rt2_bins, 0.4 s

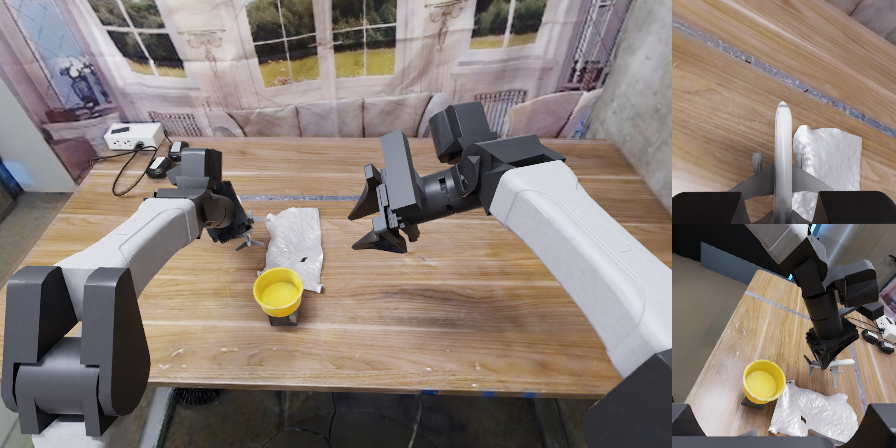R 430 -1 243, 6 89 -45, 93 12 36, 44. L 566 218 91, 70 -2 -72, 31 -89 33, 12. Camera 40 18 669, 69 2 -72, 2 -100 -1

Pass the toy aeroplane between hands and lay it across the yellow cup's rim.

0 125 134 133 131 120 139 103 104 119 139 145 124 72 238
